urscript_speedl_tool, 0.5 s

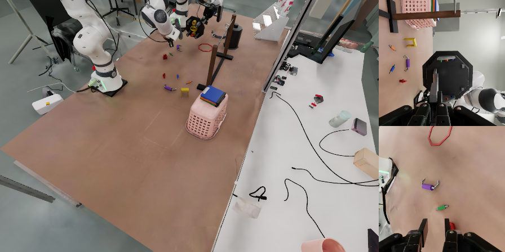R -96 684 1247, 11 75 65, 30 60 -74, 30. L 132 582 1377, -42 10 -90, -4 -99 -9, 6. Camera 871, 5 81 58, 100 -6 0

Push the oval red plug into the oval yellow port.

speedl(in_tool([-0.065, -0.016, 0.092, -0.51, -0.36, -0.33]), a=5) # right
rq_move(169) # right
speedl(in_tool([0.000, 0.000, 0.000, 0.00, 0.00, 0.00]), a=5) # left
rq_move(255) # left
